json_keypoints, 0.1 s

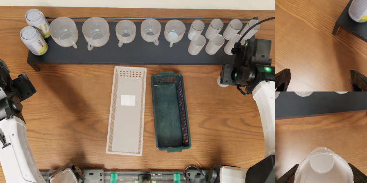R 357 -293 179, 39 -5 -92, -7 -100 2, 53. L 290 427 220, 54 33 -77, 52 -85 0, 70. Camera 45 52 928, 31 -2 -95, 0 -100 3
{"right": {"points": [309.9, -287.2, 289.3, 359.5, -256.3, 178.3, 354.5, -329.2, 179.9]}, "left": {"points": [224.4, 387.8, 312.3, 313.1, 389.0, 219.7, 265.9, 465.9, 219.5]}}

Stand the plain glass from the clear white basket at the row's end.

{"right": {"points": [347.0, -356.9, 296.5, 396.7, -325.4, 187.8, 399.4, -384.7, 188.1]}, "left": {"points": [224.7, 387.7, 312.3, 313.7, 388.6, 219.8, 265.9, 466.4, 219.7]}}
